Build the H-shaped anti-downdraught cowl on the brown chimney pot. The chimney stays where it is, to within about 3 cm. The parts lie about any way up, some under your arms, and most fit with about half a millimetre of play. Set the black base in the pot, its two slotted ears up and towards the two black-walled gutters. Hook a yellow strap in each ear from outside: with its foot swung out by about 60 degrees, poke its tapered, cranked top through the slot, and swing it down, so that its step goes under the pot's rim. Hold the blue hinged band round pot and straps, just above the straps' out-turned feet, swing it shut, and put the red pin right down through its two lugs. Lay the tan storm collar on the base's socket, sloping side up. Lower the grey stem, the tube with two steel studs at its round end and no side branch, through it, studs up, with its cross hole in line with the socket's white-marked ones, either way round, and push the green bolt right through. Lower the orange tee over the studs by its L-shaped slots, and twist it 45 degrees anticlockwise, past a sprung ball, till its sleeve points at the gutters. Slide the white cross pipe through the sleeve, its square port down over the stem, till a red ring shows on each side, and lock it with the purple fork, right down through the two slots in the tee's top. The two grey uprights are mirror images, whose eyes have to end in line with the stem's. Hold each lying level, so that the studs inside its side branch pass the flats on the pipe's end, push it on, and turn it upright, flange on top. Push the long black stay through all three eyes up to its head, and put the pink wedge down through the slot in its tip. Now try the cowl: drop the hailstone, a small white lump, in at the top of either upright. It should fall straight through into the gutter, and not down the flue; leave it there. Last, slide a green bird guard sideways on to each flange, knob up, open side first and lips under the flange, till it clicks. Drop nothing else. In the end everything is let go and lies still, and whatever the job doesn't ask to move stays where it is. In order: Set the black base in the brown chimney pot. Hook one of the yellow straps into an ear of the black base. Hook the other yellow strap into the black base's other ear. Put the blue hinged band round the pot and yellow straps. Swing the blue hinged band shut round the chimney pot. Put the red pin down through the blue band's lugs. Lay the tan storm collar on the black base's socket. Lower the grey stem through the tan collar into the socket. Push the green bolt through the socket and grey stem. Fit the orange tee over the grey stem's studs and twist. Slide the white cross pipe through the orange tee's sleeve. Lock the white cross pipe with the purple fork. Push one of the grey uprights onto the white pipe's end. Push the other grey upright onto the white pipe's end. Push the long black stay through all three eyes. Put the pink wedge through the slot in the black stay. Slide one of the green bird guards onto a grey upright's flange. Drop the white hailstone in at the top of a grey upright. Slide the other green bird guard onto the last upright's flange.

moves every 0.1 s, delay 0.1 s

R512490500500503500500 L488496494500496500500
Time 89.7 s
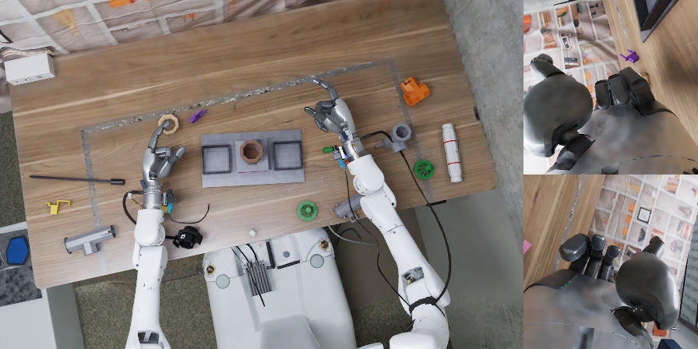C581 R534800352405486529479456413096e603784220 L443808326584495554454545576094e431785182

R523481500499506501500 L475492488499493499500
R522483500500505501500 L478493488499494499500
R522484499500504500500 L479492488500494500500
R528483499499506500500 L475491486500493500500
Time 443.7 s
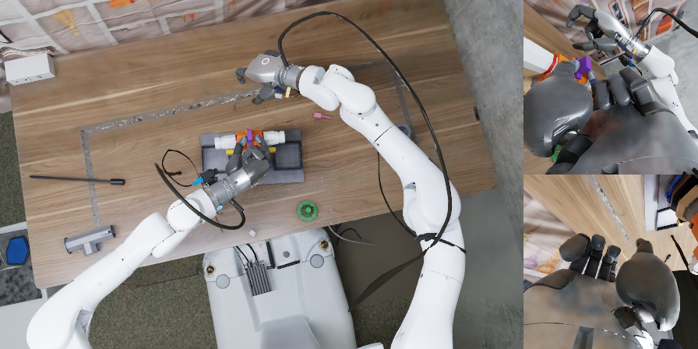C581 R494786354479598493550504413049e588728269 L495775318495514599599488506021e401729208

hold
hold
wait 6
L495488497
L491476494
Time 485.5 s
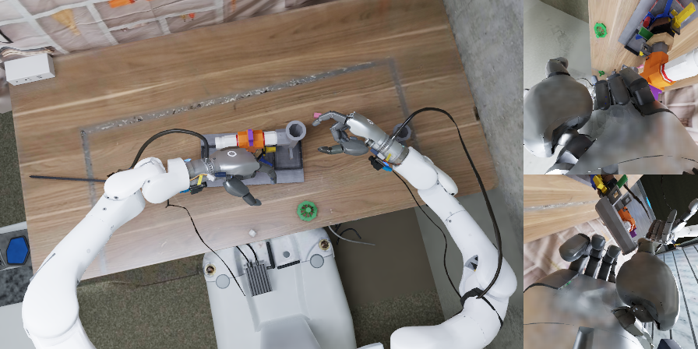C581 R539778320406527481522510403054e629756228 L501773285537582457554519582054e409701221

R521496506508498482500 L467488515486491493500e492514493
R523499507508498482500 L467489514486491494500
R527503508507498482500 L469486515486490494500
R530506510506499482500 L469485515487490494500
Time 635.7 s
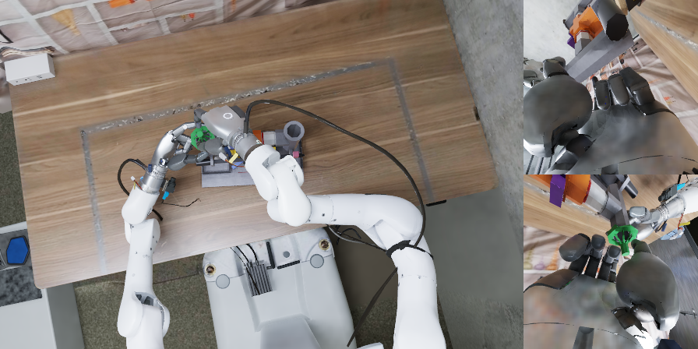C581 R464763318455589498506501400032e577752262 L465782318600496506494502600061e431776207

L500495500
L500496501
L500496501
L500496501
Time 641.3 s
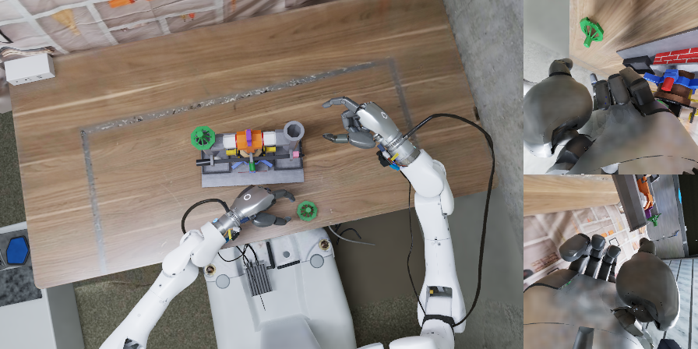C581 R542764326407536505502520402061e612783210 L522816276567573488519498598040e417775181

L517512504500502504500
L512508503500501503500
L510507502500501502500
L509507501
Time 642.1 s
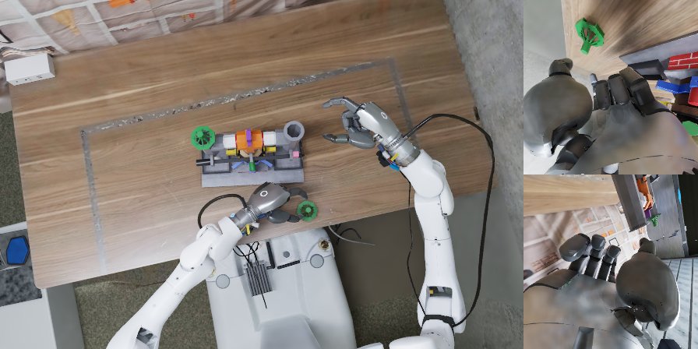C581 R542764326407536505502520402061e612783210 L531823278561578487522500598040e423779187

L508503501500501501500
L506502500
L502501501
hold
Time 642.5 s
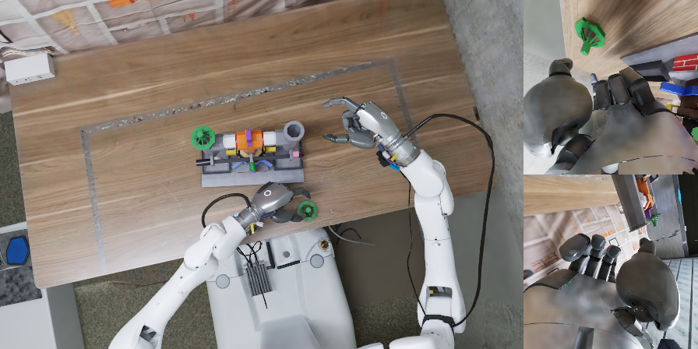C581 R542764326407536505502520402061e612783210 L533824279560579486522500598040e425780188

hold
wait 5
L504509498
L506517498
L505514497
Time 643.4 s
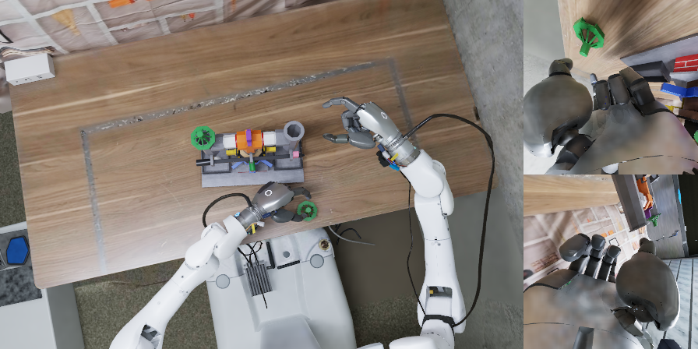C581 R542764326407536505502520402061e612783210 L534826279560579487523500597040e425781188

L504513498
L504512499
L504512498
L503509498
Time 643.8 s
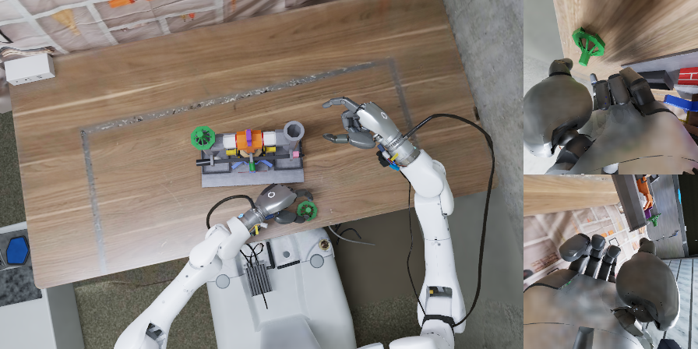C581 R542764326407536505502520402061e612783210 L535831278560579486523500597040e428782188

L503508499
L503508499
L502506499
L502506499501500500490
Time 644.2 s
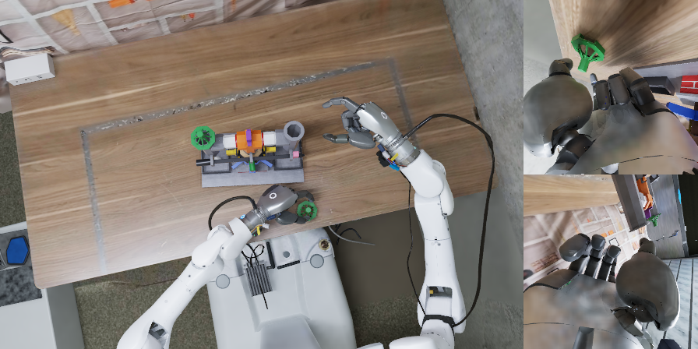C581 R542764326407536505502520402061e612783210 L536834278560579486523500597040e429783189

L502506499501500500490
L502506499
L501503500
hold
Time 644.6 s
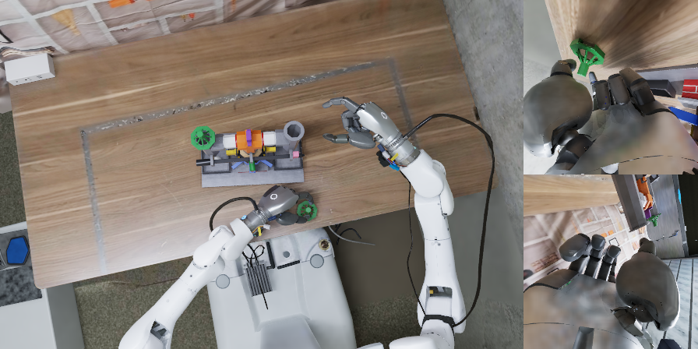C581 R542764326407536505502520402061e612783210 L537836277560579487523499597029e430783189

hold
hold
L500499500500500500471
L500500500500500500471
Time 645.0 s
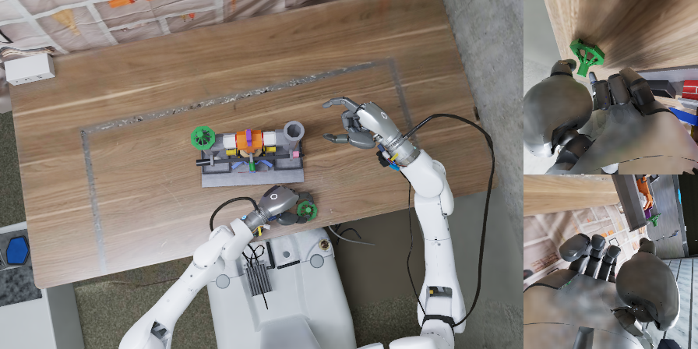C581 R542764326407536505502520402061e612783210 L537836277560579487523499597021e430783189

L499500500500500500490
L499500500500500500490
L499500500500500500490
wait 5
L500489500
L500478500
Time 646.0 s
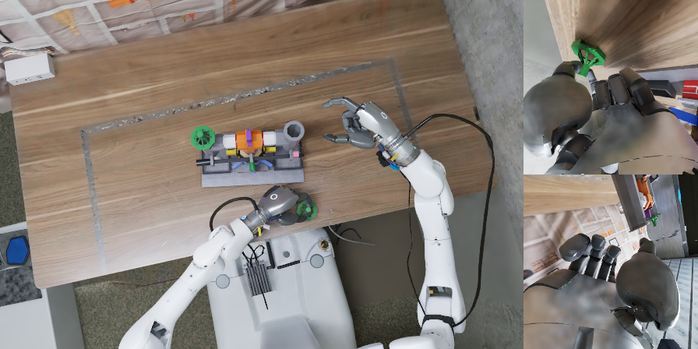C581 R542764326407536505502520402061e612783210 L537835277560579486523500597012e430783189

L501472500
L502473500
L501485499
L501494499
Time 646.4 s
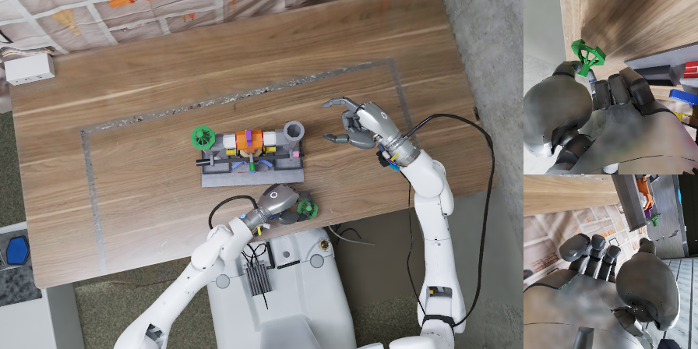C581 R542764326407536505502520402061e612783210 L537827278560579487523499597012e427782188

hold
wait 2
L498485502499499500490
L496471504499498500490
L494454507501497500490
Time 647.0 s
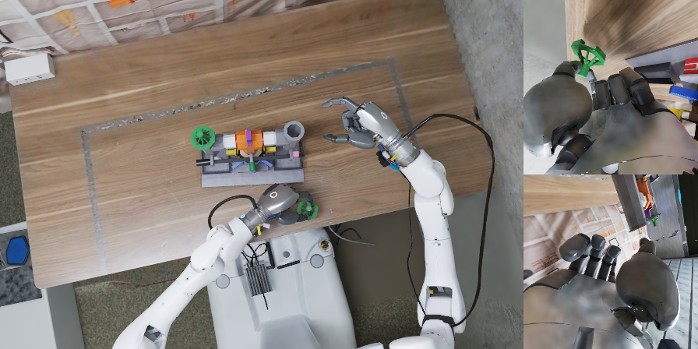C581 R542764326407536505502520402061e612783210 L536823278560579486522501598012e426781188

L494447507501496500490
L494442508501496500490
L494442508501496500490
L492441509502496500490e488486512
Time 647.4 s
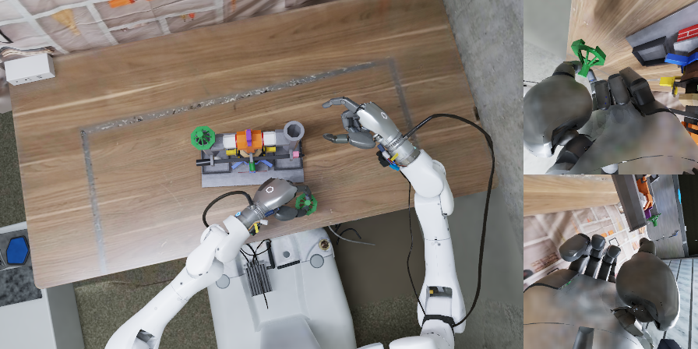C581 R542764326407536505502520402061e612783210 L534804280560579488516502599012e422778188

L492442509502496500490e488485515
L490444513502496501490
L490444515501495500490
L488445521501495500490
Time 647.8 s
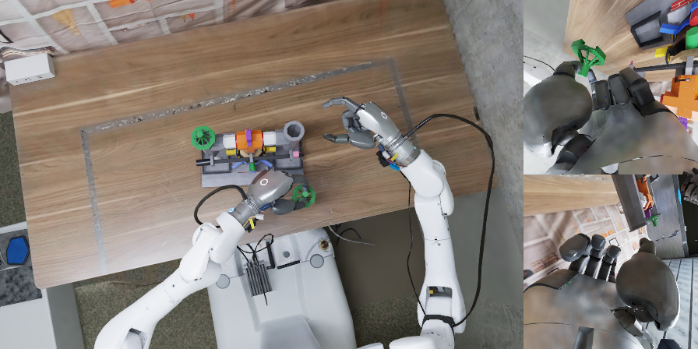C581 R542764326407536505502520402061e612783210 L530784284560580492510503599012e419773194

L488446523501495500490
L485449528502494500490
L485451530502494500490
L484457535501494500490e498475532
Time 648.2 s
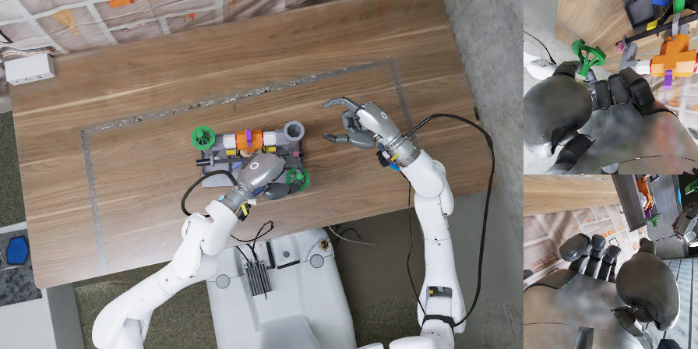C581 R542764326407536505502520402061e612783210 L524765293560580496502503600012e419768204

L483462540501494500490e498473531
L483477541501495501490
L486491538500497501490
L489499533499497501490
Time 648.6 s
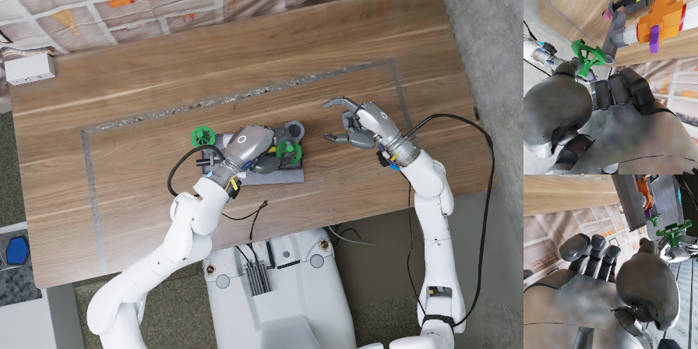C581 R542764326407536505502520402061e612783210 L518753308560580501496502600012e419760214

L494500521
L496502516
L496505516
L495507517500499500490
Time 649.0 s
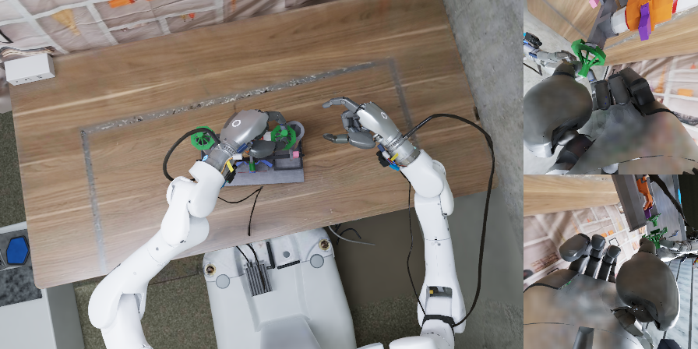C581 R542764326407536505502520402061e612783210 L515753316559581502494503600012e420758217

L496505514
L498503509
L499504505
L501506502
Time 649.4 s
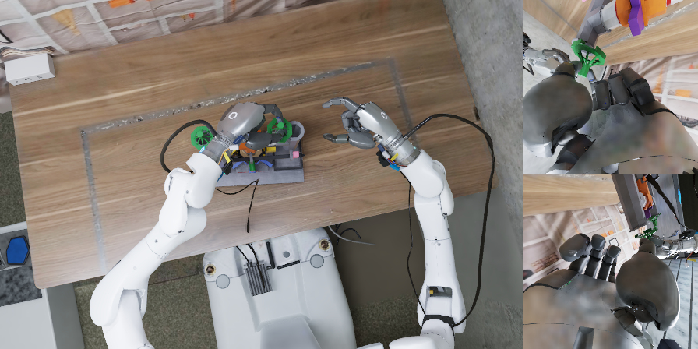C581 R542764326407536505502520402061e612783210 L514755321559581502493503600012e421758218

L501508501
L501509501
L501509501
L501507501
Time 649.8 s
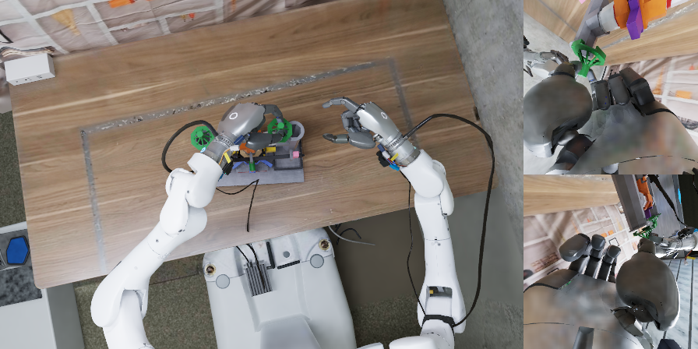C581 R542764326407536505502520402061e612783210 L514758321559580502493503600012e421759217

L500504501
hold
hold
hold
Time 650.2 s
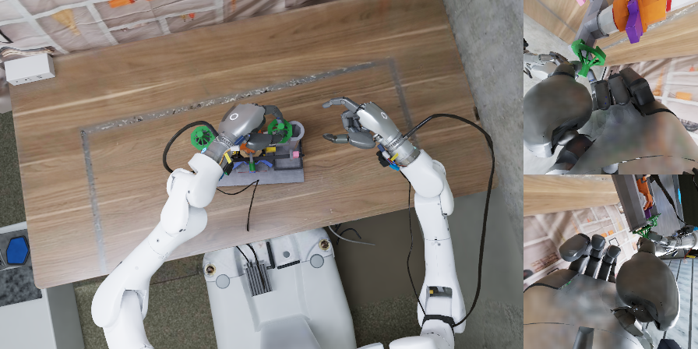C581 R542764326407536505502520402061e612783210 L514759321559580502493503600012e421759217

L501503501501499499490
L502506501
L503506499
L504504500
L503503500
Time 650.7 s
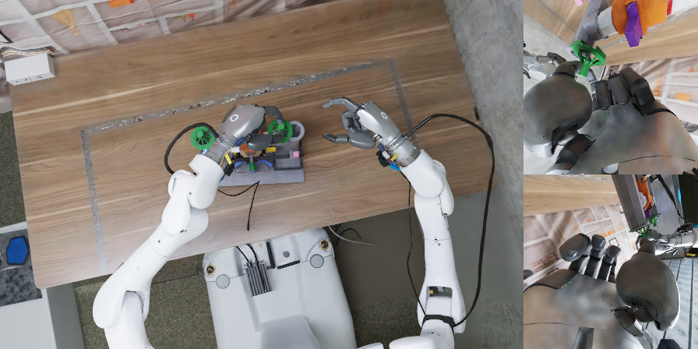C581 R542764326407536505502520402061e612783210 L514761321560580503492502600012e422761216

L505502500
L505501500
L507501500
L506500500
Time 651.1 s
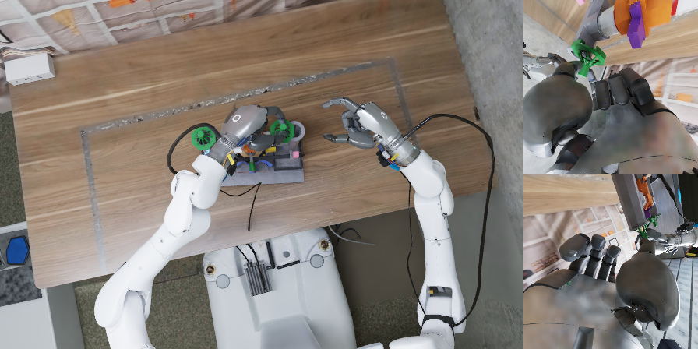C581 R542764326407536505502520402061e612783210 L516762321560580503492502600012e422761217

L507500500
L507499501
L505499500
L502499500
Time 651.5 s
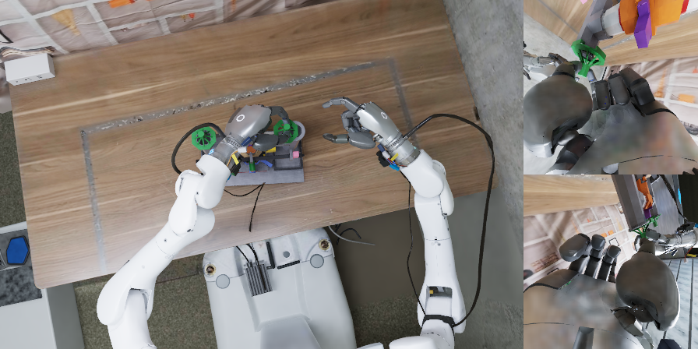C581 R542764326407536505502520402061e612783210 L518762321560580503492502600012e424761218

hold
hold
R493508498496499501500
R486516495492498502500
R480522493489498502500
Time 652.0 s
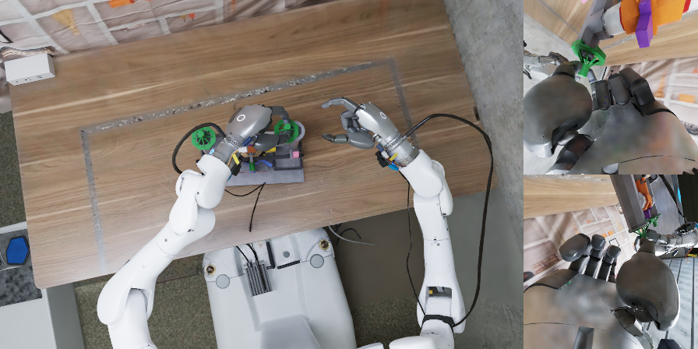C581 R541765326406535504502517402061e611784209 L518762322560580503492502600012e424761218

R479522492489497501500
R480520492490497501500
R481518493491498502500
R488511495495499501500
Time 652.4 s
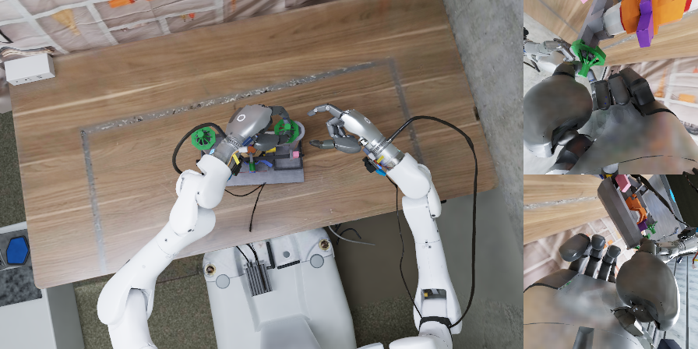C581 R533773323406533496505503400061e610785208 L518762321560580503492502600012e424761218

R488508497497499501500
R488506498
R490505499
R491503500
